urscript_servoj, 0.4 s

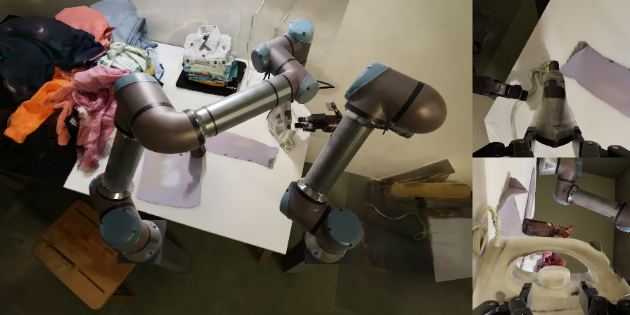R joints 52 -50 103 -46 -38 -106, 474 -277 106, 0 100 8, -18 -8 98, 55. L joints 32 -55 60 -94 -90 -68, 498 -207 227, 0 0 -100, -18 98 0, 44. Camera -192 -32 1053, 47 2 -88, 0 -100 -2
servoj([0.9159, -0.8723, 1.7971, -0.8033, -0.6694, -1.8424]) # right
rq_move(94) # right
servoj([0.5571, -0.9624, 1.0414, -1.6382, -1.5745, -1.1884]) # left
rq_move(127) # left

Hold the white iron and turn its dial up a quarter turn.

servoj([0.9721, -0.7901, 1.7628, -0.6614, -0.6666, -1.9906]) # right
rq_move(93) # right
rq_move(242) # left
